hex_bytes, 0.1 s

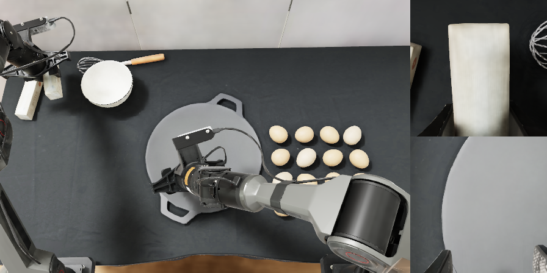R -75 785 238, -37 85 36, 89 23 39, 53. L -414 778 500, 3 97 23, 97 -9 24, 33. Camera 866, -2 92 38, 100 2 0

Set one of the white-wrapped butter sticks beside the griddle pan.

8077F57FE8008008007A06DD88679B8317E477BB47
